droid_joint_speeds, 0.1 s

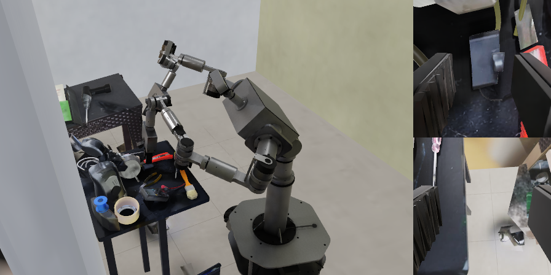R joints 72 38 11 -113 81 104 69, 680 -249 150, 55 12 -83, 21 -98 0, 59. L joints -62 97 0 -41 -91 100 -77, 703 -11 66, 13 1 -99, 9 -100 0, 38. Base. Camera 736 1565 1246, -16 -81 -56, -98 20 0

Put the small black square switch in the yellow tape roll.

[0.00, 0.00, 0.00, 0.00, 0.00, 0.00, 0.00, 0.18, 0.09, -0.02, 0.03, -0.08, 0.05, -0.09, -0.12, 0.47, 0.000, 0.000, 0.00]
